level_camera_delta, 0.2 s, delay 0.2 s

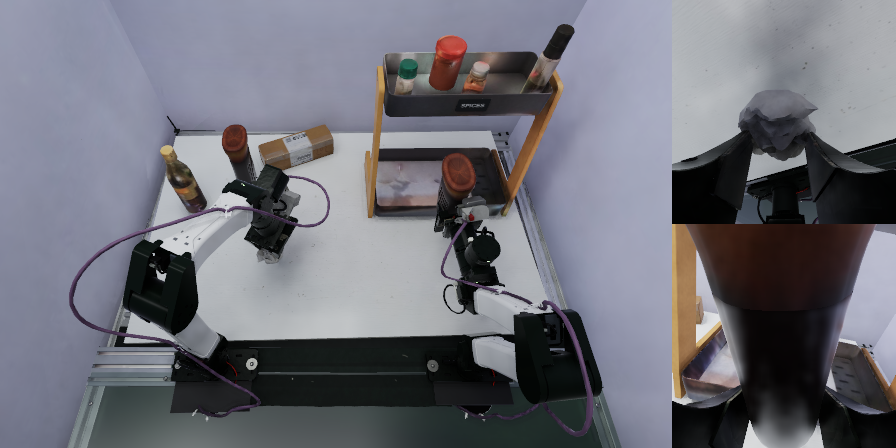R 290 772 518, -12 -10 99, 98 -16 10, 54. L -163 854 431, 11 98 19, 90 -1 -44, 49. Camera 949, 0 86 51, 100 0 0

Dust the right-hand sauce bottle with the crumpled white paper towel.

R565491502499516511460 L489559499494494504457
